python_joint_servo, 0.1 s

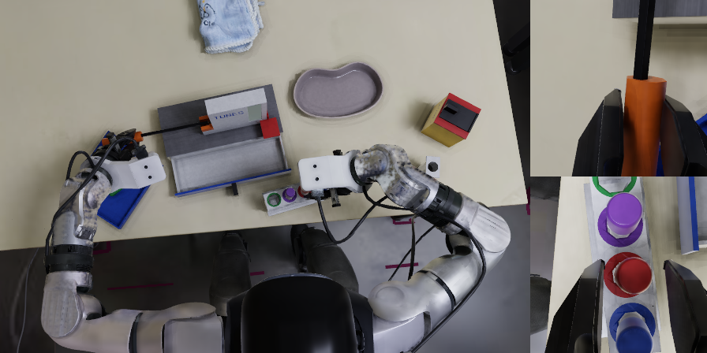R joints -53 -63 43 -27 37 43 58, 217 -56 87, -6 64 -77, 100 9 -1, 28. L joints -15 79 -17 8 -2 -11 -33, 331 260 75, 69 -29 -66, -71 -10 -70, 18. Camera 114 31 921, 15 -1 -99, -7 -100 0
right.servo_j([-0.920, -1.104, 0.748, -0.471, 0.637, 0.755, 1.008])
right.gripper.move(0.028)
left.servo_j([-0.262, 1.371, -0.291, 0.133, -0.038, -0.195, -0.585])
left.gripper.move(0.018)

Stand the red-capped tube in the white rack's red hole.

right.servo_j([-0.920, -1.104, 0.748, -0.471, 0.637, 0.758, 1.008])
left.gripper.move(0.000)
